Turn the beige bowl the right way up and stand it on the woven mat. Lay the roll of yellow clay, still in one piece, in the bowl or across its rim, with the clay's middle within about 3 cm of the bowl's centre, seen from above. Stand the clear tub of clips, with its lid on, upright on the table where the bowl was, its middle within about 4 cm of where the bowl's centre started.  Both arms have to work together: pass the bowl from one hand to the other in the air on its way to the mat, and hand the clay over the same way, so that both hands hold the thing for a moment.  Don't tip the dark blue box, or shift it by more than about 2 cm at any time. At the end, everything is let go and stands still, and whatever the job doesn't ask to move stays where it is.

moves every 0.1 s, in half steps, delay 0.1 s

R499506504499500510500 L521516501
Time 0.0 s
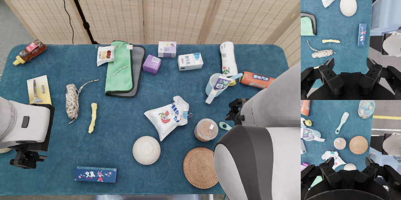C568 R553632275500600500502500400085e555549157 L430634273500600501500501400085e431549154

R497510509498498520500 L542532502
R499518516496498533490 L572556505
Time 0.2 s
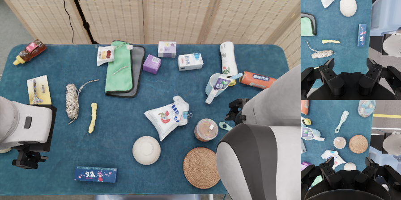C568 R553633275496600499502499400085e555548158 L433635273499600500500500400085e431549155

R496520521494498538490 L582564507
R495520523494496544486 L594570506500500500495
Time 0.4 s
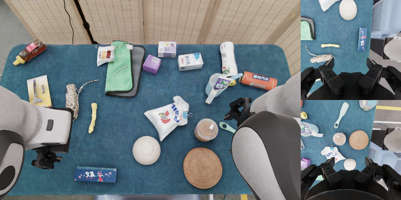C568 R553635277483599498503498400078e558547161 L440641273499600500500500400085e430548157

R496520524494496547493 L598572508500498500495
R495520523494496547489 L599574509501498499494
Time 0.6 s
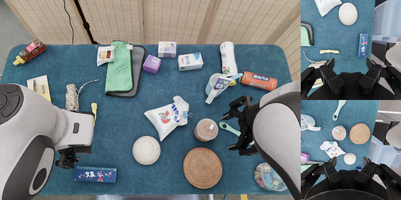C568 R553637279467594495504496400070e561545167 L450649274499600500500500400081e431546162

R495522523494496547494 L596574509
R493520524494496547486 L596574506
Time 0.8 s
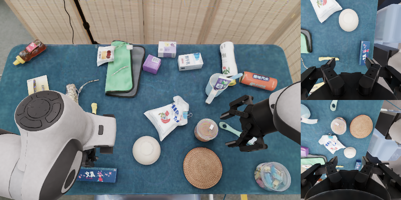C568 R552640281452587493506495400065e563543174 L461657274499600500500500400078e432543170

R496520524494496547492 L598574508
R499518524495496545486 L599574509
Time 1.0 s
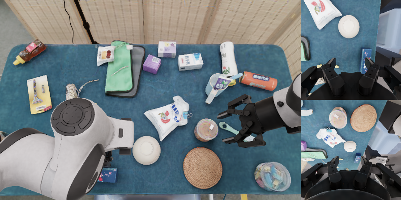C568 R552642283437577490508494401057e565542184 L471664274499600501500501400077e434542179

R498520526495496545493 L596574509
R498518523494496541489 L581572508500500500495
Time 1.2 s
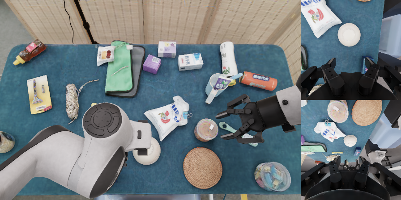C568 R551644285425565488510494401049e565541195 L481672275500600500500500400077e438541189

R499516521495496537495 L570570508500500500495
R499510518498498528494 L550558509
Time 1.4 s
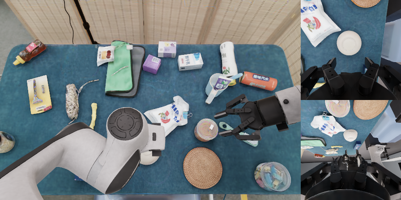C568 R551646287417553486513493401043e565542207 L489680275500600500500500400074e441542200

R500508514498498523500 L537546508
R502502507497498511500 L517522505
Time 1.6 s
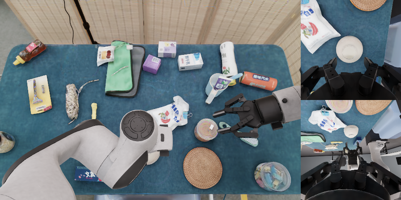C568 R551647288412545485514493401040e564544216 L494686276500600500500500400072e443543209

R502500504 L504506504
hold
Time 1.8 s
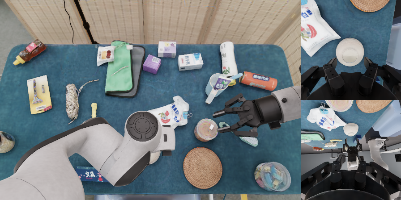C568 R551648289411542483515493401039e564545219 L496688276500600500500500400072e443544212

hold
hold
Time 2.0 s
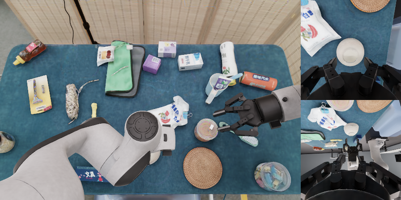C568 R551647289411542484515493401039e564545219 L496687276500600500500500400072e443544212

hold
hold
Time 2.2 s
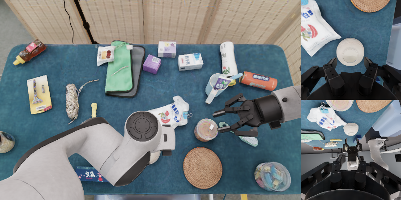C568 R551648289411542484515493401039e564545219 L496688276500600500500500400072e443544212

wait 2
L500510500
L500522500
L501532501
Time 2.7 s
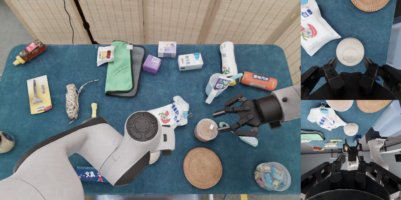C568 R551648289411542484515493401039e564545219 L495688276500600500500500400072e443544213

L501532501
L500524503
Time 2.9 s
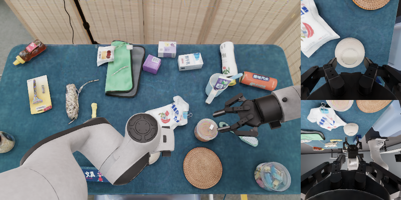C568 R551648289411542483515493401039e564545219 L495692276500600500500500400072e444545216

L503520503
L503514503
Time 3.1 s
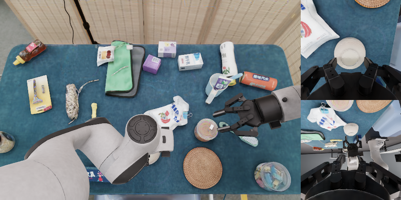C568 R551648289411542483515493401039e564545219 L495694276500600500500500400072e444546218

L504508501
L503502503500500500460
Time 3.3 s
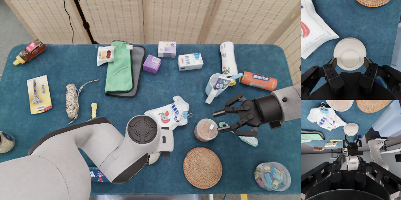C568 R551648289411542483515493401039e564545219 L495695276500600500500500400072e444547220

L501500501500500500460
L501502501500500500460
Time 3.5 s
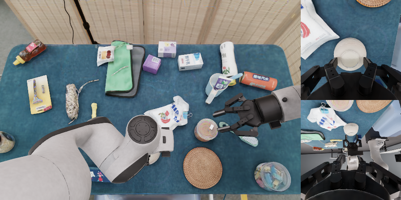C568 R551648289411542483515493401039e564545219 L495695276500600500500500400064e444547220

L501502501500500500460
L501502499500500500460
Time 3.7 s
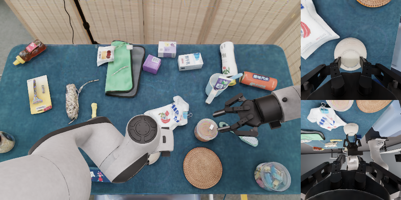C568 R551648289411542483515493401039e564545219 L495695276500600500500500400049e444547220

L500504497499498499460
R492502500500500503500 L500474497499500499460
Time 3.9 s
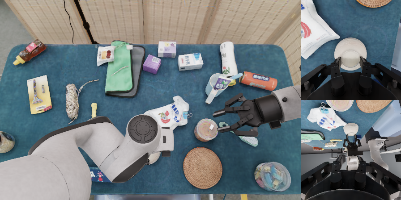C568 R551648289411542483515493401039e564545219 L495695276500600500500500400048e444547219

R484504502502500507500 L500446497499500499460
R475506503500500511500 L501422496501500482490
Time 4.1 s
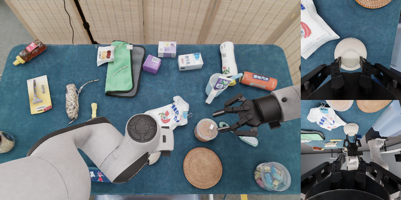C568 R550648289410541483515493401039e564545220 L496693276500600500500500400048e444546217

R473506505500500511500 L503422491501500465490
R469506506500500511500 L498444487499500449490
